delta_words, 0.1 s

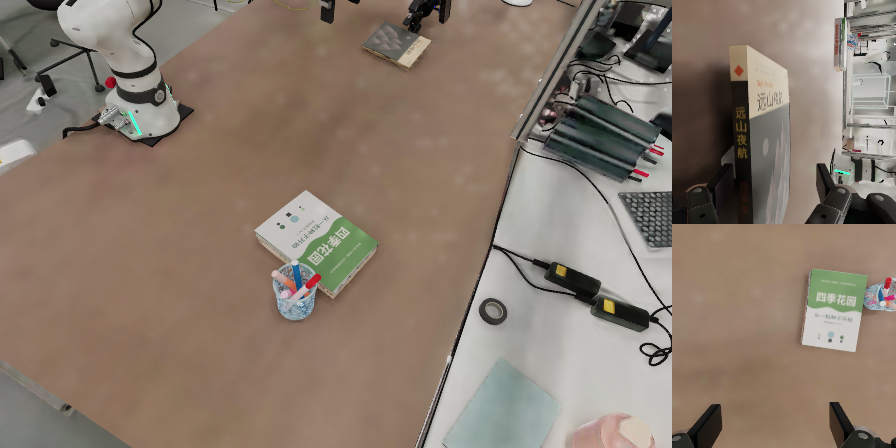R 33 364 717, -3 100 -1, -52 -3 -85, 88. L 310 792 1450, -52 35 -78, -21 -94 -28, 72. Camera 848, 5 81 58, 100 -7 0

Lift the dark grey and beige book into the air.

L left 2 up 1 away 2 tipaway 0 close 1
